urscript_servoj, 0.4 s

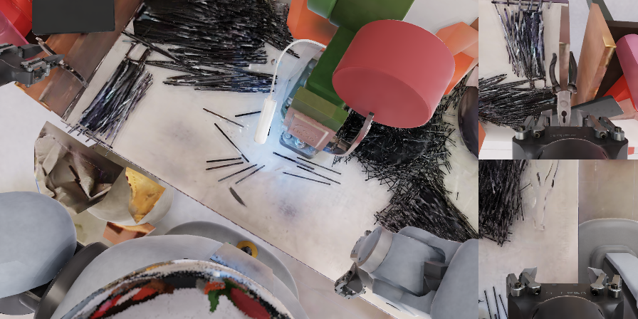R joints -98 -69 45 144 -90 25 0, 205 -178 103, 0 1 -100, -100 2 0, 78. L joints 3 49 66 -129 93 -7 -8, 259 513 176, 70 3 -72, -5 100 0, 39. Camera 118 12 920, 19 11 -98, 51 -86 0
servoj([-1.7092, -1.2099, 0.7910, 2.5175, -1.5667, 0.4409, -0.0070]) # right
rq_move(63) # right
servoj([0.0465, 0.8625, 1.1529, -2.2446, 1.6268, -0.1248, -0.1407]) # left
rq_move(159) # left

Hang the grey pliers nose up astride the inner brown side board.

servoj([0.0491, 0.8622, 1.1455, -2.2427, 1.6171, -0.1370, -0.1483]) # left
rq_move(140) # left
